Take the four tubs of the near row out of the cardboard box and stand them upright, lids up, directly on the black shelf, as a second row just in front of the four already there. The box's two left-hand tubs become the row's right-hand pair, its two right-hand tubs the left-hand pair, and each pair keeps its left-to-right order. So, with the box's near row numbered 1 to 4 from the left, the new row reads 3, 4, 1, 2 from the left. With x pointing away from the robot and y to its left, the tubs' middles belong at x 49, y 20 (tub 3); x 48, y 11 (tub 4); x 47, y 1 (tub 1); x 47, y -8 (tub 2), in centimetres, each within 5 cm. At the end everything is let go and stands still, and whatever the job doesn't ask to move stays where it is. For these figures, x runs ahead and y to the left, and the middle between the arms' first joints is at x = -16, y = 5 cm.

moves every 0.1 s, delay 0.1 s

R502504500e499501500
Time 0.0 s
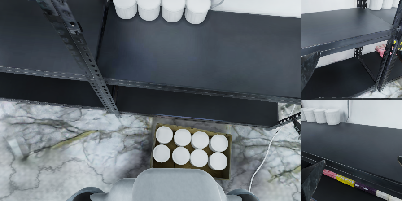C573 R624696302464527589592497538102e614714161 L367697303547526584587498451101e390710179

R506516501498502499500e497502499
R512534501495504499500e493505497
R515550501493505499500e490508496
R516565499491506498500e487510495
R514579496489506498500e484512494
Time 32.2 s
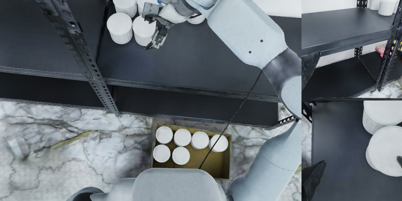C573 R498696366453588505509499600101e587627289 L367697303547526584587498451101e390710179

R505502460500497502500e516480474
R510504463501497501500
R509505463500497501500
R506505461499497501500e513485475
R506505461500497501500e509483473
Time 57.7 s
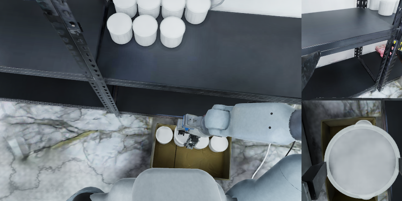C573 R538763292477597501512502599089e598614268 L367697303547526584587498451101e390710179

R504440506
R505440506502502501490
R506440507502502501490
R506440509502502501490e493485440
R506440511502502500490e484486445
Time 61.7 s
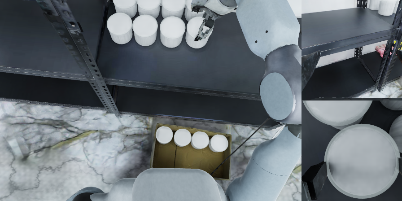C573 R546707378478597507531501595089e576619285 L367697303547526584587498451101e390710179

R499506499
R500506499
R501507500
R501507500
R501508499
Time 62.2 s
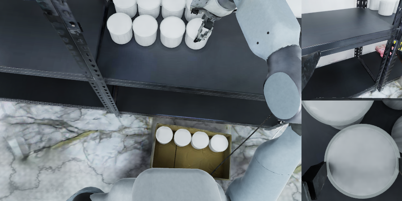C573 R545708378478597507531500595089e578620285 L367697303547526584587498451101e390710179

R500500500
hold
hold
hold
hold
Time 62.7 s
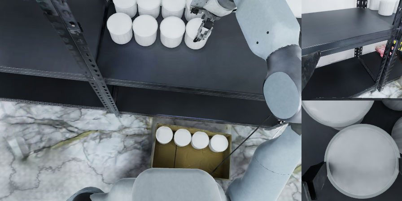C573 R545709378477597507531501595089e578621286 L367697303547526584587498451101e390710179

R501501500501500500514
R501501500501500500513
R500501499500500500510
hold
hold
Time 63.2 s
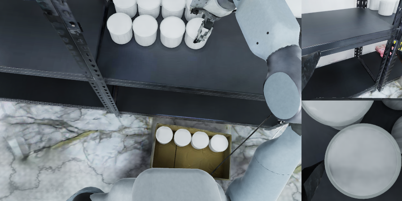C573 R545709378478597507531500595100e578620285 L367697303547526584587498451101e390710179

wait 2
R500489500
R500478500500501500500
R503471493503501505500
R505470484504501509500
R509471469503500511500
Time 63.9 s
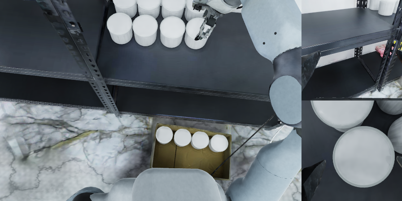C573 R546701376473596509532500595101e582617280 L367697303547526584587498451101e390710179

R509471461504499511500
R510471457504499512500
R509471456503499512500
R510471457503500511500
R510471458503500511500
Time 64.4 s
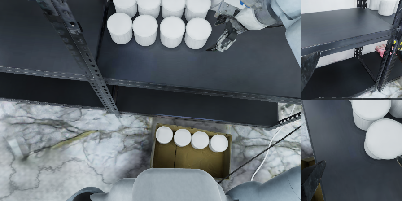C573 R551686357454587516533500595101e602611258 L367697303547526584587498451101e390710179

R506483474502499506500e517498469
R501495491e501497489
R499502498
hold
hold
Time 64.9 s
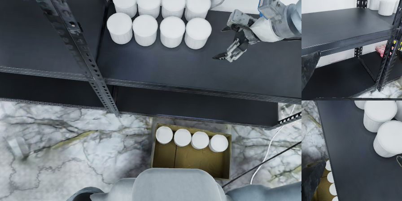C573 R552680349448583518532499595101e609610247 L367697303547526584587498451101e390710179

hold
hold
hold
hold
hold
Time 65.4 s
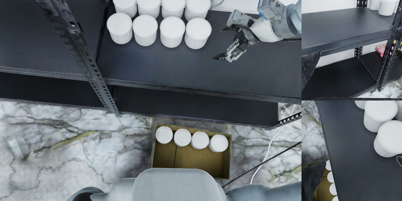C573 R552680349448583518532499595101e609610247 L367697303547526584587498451101e390710179

hold
hold
hold
hold
hold
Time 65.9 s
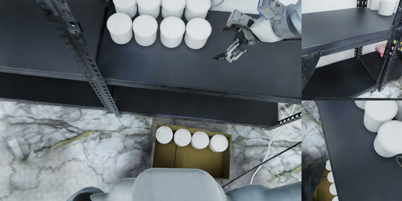C573 R552680349448583518532499595101e609610247 L367697303547526584587498451101e390710179

done
